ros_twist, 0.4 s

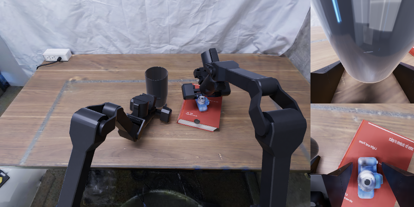R 511 -170 72, 45 7 -89, 14 -99 -1, 58. L 527 22 11, 88 -38 -30, -40 -92 0, 78. Camera -67 12 638, 69 2 -73, 1 -100 -2

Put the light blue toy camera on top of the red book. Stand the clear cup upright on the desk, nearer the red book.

right_twist: {linear: {x: -0.160, y: -0.012, z: 0.165}, angular: {x: 0.05, y: 0.12, z: -0.16}}
right_gripper: {position: 0.059}
left_twist: {linear: {x: 0.000, y: 0.000, z: 0.000}, angular: {x: 0.00, y: 0.00, z: 0.00}}
left_gripper: {position: 0.060}
